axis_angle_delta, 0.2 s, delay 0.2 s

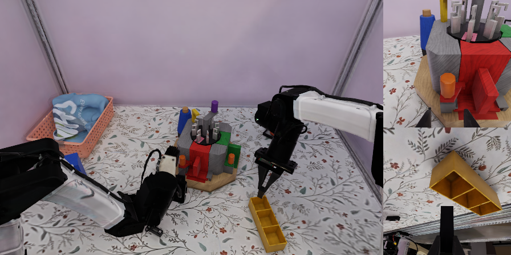R 245 -172 114, -38 29 -88, -57 -82 -3, 13. L 308 64 98, 92 -27 -27, -28 -96 0, 36. Camera -171 12 679, 76 2 -65, 2 -100 0

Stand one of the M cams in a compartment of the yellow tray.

right position: -0.1 -0.3 -0.4; rotation: -0.77 0.64 0.06 1.4; gripper: 0.0
left position: 0.0 0.0 0.0; rotation: -0.88 -0.47 0.03 0.1; gripper: 3.6
